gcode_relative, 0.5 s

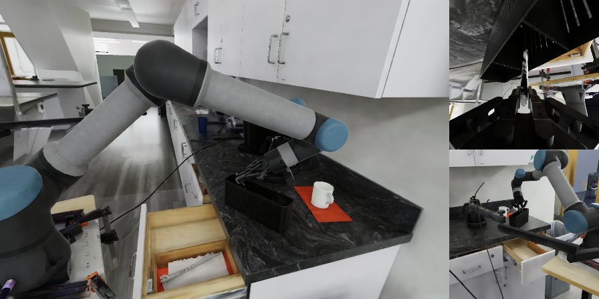R 583 -30 149, -65 52 -56, -63 -78 0, 12. Camera 159 -553 509, 52 78 -36, 84 -54 4

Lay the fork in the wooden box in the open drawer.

G91 G1 X-35.7 Y28.0 Z50.3 A-10.4 B-12.6 C1.1 S0.1
